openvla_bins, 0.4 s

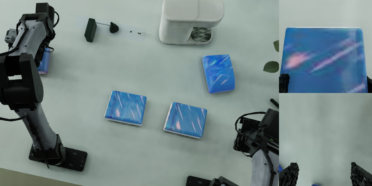R 351 134 999, 2 -5 100, -24 97 5, 63. L -415 -142 1074, -61 27 75, 6 -92 38, 85. Camera 1072, 0 -22 -98

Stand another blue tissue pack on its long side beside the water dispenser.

128 128 128 128 128 128 169 127 138 119 161 129 127 221
